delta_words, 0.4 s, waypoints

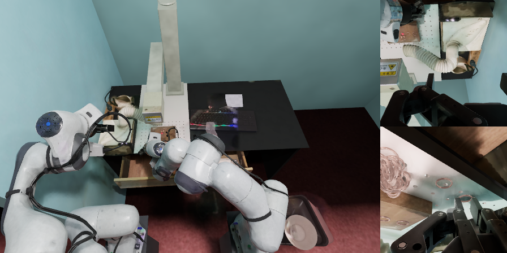R -285 1133 607, -41 79 46, -75 0 -67, 17. L -389 725 477, -5 85 52, -100 -4 -3, 88. Camera 1150, 0 83 56, 100 0 0

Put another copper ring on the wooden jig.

R right 44 up 44 away 17 tipaway 4 cw 7 tipleft 3 close 17
